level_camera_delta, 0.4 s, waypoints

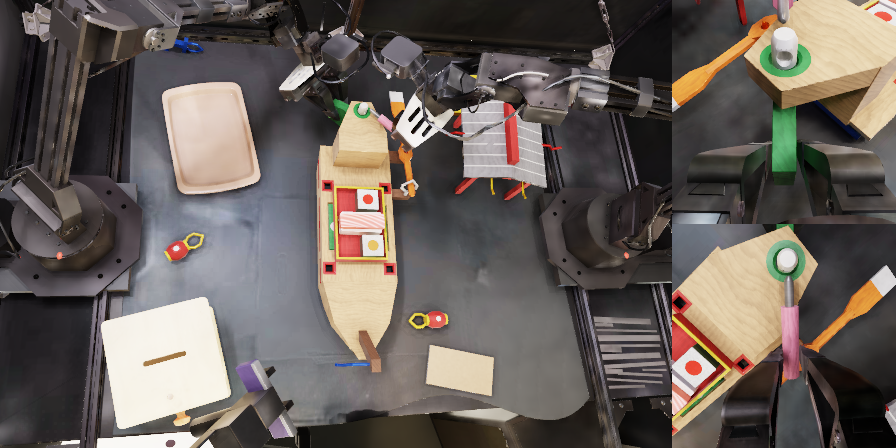R 234 708 416, -24 95 17, 61 1 79, 12. L 145 784 485, 59 65 -48, -62 0 -78, 15. Camera 861, 17 93 32, 98 -18 0

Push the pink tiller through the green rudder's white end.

R501507499500500499488 L499496499501500500485
